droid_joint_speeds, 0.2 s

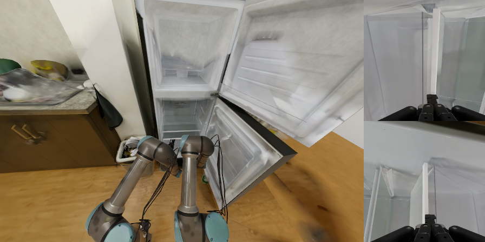R joints 82 -26 107 -247 -102 -92, 725 -250 394, 91 -35 -24, -26 0 -97, 0. L joints 56 -25 103 -243 -77 82, 726 -44 394, 91 -35 -24, 26 0 97, 0. Camera -28 -13 1305, 76 -11 -64, -10 -99 5

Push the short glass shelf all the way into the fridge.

[-0.02, -0.10, 0.24, -0.08, 0.01, -0.01, 0.54, -0.08, -0.11, 0.26, -0.08, 0.07, -0.05, 0.54]
